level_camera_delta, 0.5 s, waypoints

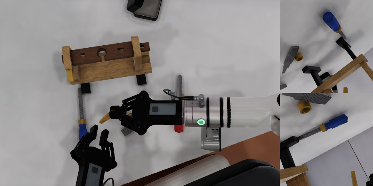R -51 757 103, -98 18 3, -10 -42 -90, 6. L -81 765 62, 10 43 90, -81 -49 33, 18. Camera 923, 0 98 18, 100 0 0

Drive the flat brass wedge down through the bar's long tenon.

R537420581531478465494 L437353533506531452501
